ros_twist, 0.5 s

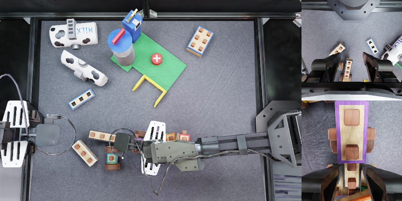R -53 -14 69, 1 7 -100, 98 -17 -1, 31. L -7 305 205, 0 -4 -100, 100 0 0, 53. Camera 2 -9 844, 12 0 -99, 0 -100 0

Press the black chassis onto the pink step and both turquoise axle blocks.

right_twist: {linear: {x: 0.000, y: 0.000, z: -0.008}, angular: {x: 0.00, y: 0.00, z: 0.00}}
right_gripper: {position: 0.000}
left_twist: {linear: {x: 0.000, y: 0.001, z: 0.000}, angular: {x: 0.00, y: 0.00, z: 0.00}}
left_gripper: {position: 0.054}
